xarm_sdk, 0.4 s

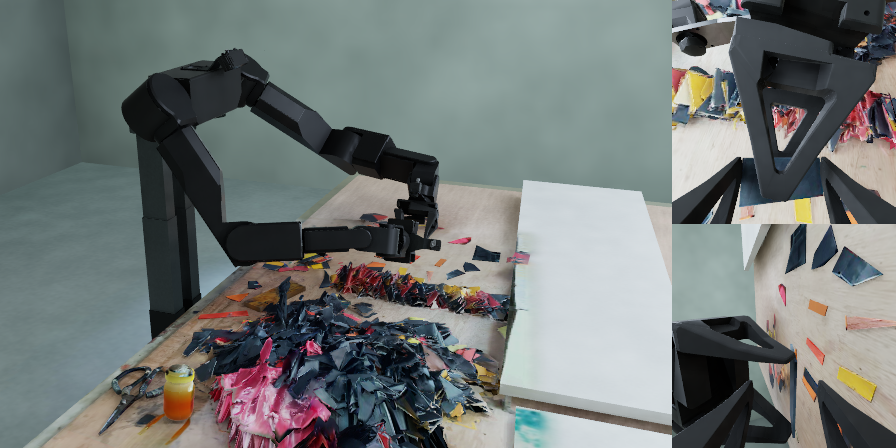R 540 48 102, 13 93 -33, 2 -34 -94, 50. L 538 57 105, 4 -76 -64, -100 -6 2, 59. Camera 980 -1734 812, -32 88 -34, 94 34 0
right.set_servo_cartesian([539.7, 48.2, 101.6, -109.5, -3.2, -6.5])
right.set_gripper_position(423)
left.set_servo_cartesian([537.9, 57.1, 105.3, 178.6, -50.0, -85.3])
left.set_gripper_position(505)

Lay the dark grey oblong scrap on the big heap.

right.set_servo_cartesian([542.6, 53.3, 104.0, -109.7, -3.6, -6.4])
right.set_gripper_position(425)
left.set_servo_cartesian([541.1, 54.3, 112.8, 179.7, -50.0, -86.7])
left.set_gripper_position(163)
